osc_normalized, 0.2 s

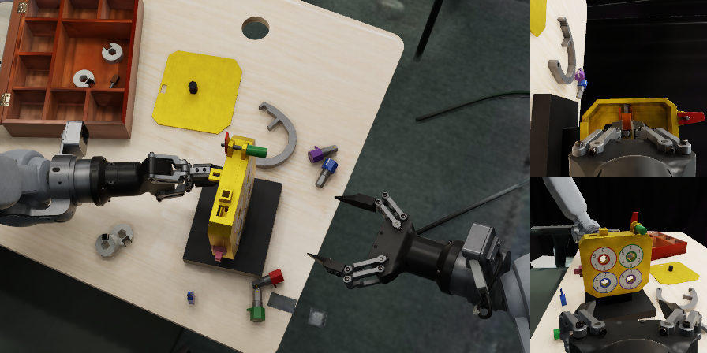R 418 81 117, 5 93 -36, 100 -5 0, 90. L 440 234 109, 45 -89 0, 1 0 100, 13. Camera 108 33 1015, 35 15 -92, 40 -92 0

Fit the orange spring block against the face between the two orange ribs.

[0.000, 0.000, 0.000, 0.000, 0.000, 0.000, -1.00, 0.017, 0.000, -0.001, 0.000, 0.000, 0.000, 1.00]
